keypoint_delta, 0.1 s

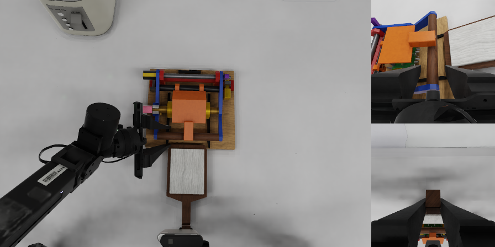R 4 716 -82, 1 83 56, -100 0 2, 20. L -42 697 138, 78 58 23, -3 40 -92, 40. Camera 759, 0 97 24, 100 0 0

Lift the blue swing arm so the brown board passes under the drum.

R500500500481500500520501500 L505504503499503498498498506
